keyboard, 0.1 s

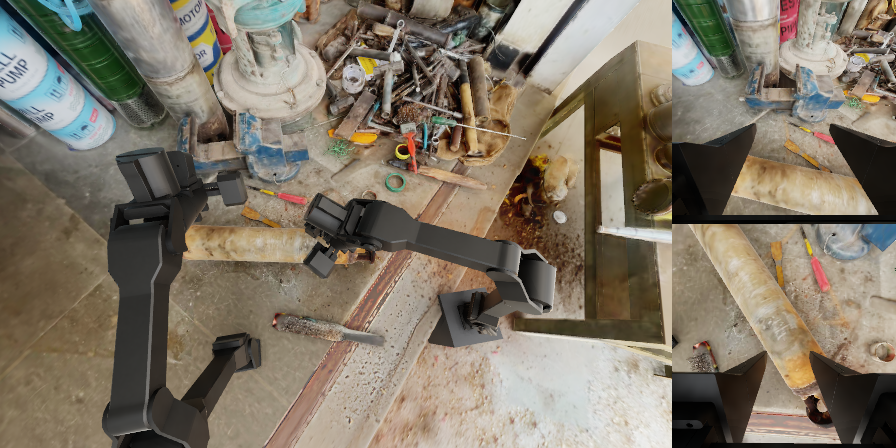R -3 623 196, -33 92 20, 57 3 82, 50. L -261 487 281, -12 64 76, 99 -1 16, 86. Camera 766, 2 93 36, 100 -3 0

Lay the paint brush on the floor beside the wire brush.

R> d15 f4 w35 i1 e4 j2 z2
